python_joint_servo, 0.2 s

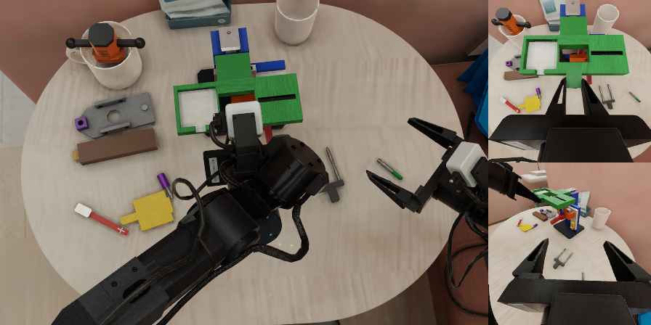R joints -2 104 -21 -68 48 -13, 361 -210 174, 66 73 -20, 74 -67 -1, 96. L joints -52 124 -103 32 40 -40, 391 16 184, 76 5 -65, 6 -100 -1, 26. Camera 159 26 910, 26 -1 -97, -6 -100 0
right.servo_j([-0.041, 1.811, -0.368, -1.185, 0.842, -0.224])
right.gripper.move(0.096)
left.servo_j([-0.901, 2.161, -1.802, 0.567, 0.699, -0.692])
left.gripper.move(0.026)

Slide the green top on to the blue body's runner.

right.gripper.move(0.097)
left.servo_j([-0.901, 2.152, -1.793, 0.547, 0.705, -0.691])
left.gripper.move(0.000)
